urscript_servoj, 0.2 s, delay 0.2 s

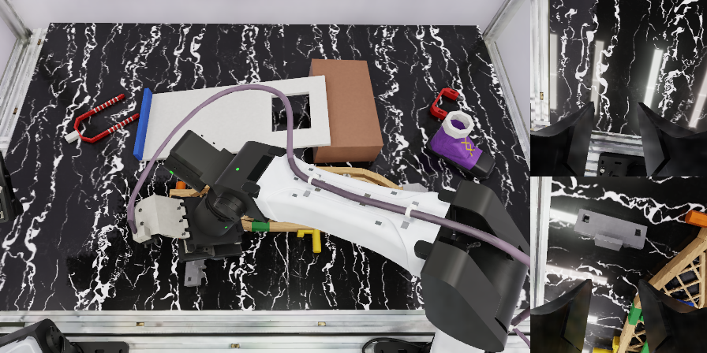R joints 58 111 86 -46 -20 -44, 188 66 83, -12 44 -89, 97 26 0, 48. L joints 23 60 54 -53 7 13, 219 390 157, 52 8 -85, 15 -99 -1, 43. Camera -10 -11 724, 45 -1 -89, 0 -100 1
servoj([1.0069, 1.9314, 1.4982, -0.8002, -0.3568, -0.7680]) # right
rq_move(113) # right
servoj([0.4050, 1.0519, 0.9391, -0.9184, 0.1295, 0.2314]) # left
rq_move(126) # left

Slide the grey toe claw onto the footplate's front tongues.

servoj([1.0654, 2.0115, 1.6227, -0.8791, -0.2507, -0.6239]) # right
rq_move(112) # right
rq_move(124) # left
